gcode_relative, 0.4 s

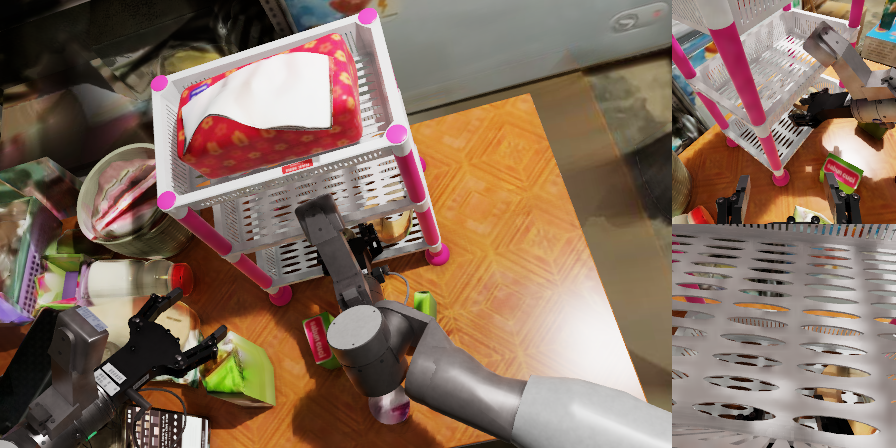R 535 108 68, 81 12 -57, 14 -99 -1, 45. L 412 279 220, 61 -62 -49, -75 -65 -11, 69. Camera 164 -37 899, 42 17 -89, -16 -95 -25

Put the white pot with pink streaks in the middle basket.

T1 G91 G1 X-55.6 Y-12.0 Z23.4 A1.2 B-1.6 C15.7 S44.6
T2 G91 G1 X0.0 Y0.0 Z0.0 A0.0 B0.0 C0.0 S70.2
